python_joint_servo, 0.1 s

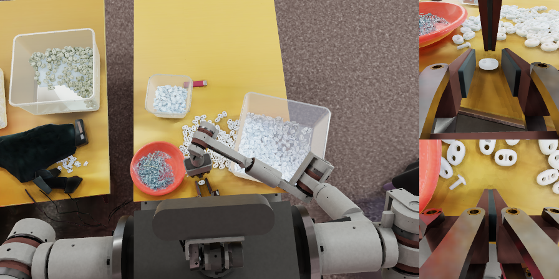R joints 129 -101 -145 -80 27 110 50, 274 34 26, 0 0 -100, 21 -98 0, 0. L joints -49 -108 151 -70 117 77 -107, 241 28 15, 90 21 -39, 23 -97 0, 30. Camera 4 3 1302, 30 -1 -95, -6 -100 -1
right.servo_j([2.252, -1.768, -2.531, -1.398, 0.476, 1.926, 0.865])
right.gripper.move(0.000)
left.servo_j([-0.857, -1.888, 2.629, -1.224, 2.049, 1.349, -1.868])
left.gripper.move(0.030)

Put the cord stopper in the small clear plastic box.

right.servo_j([2.273, -1.778, -2.518, -1.386, 0.484, 1.944, 0.858])
left.servo_j([-0.796, -1.858, 2.650, -1.403, 1.959, 1.238, -1.682])
left.gripper.move(0.036)
